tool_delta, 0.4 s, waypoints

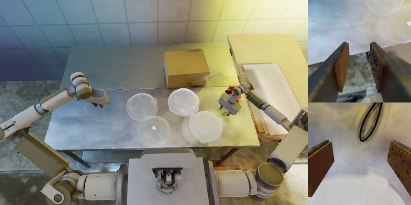R 501 1251 651, 6 100 8, 64 2 -77, 64. L -311 881 505, 0 99 15, 97 4 -22, 25. Camera 1317, -1 86 50, 100 2 0

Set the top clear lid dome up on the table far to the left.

R484497498498500514501 L501497501500500499499
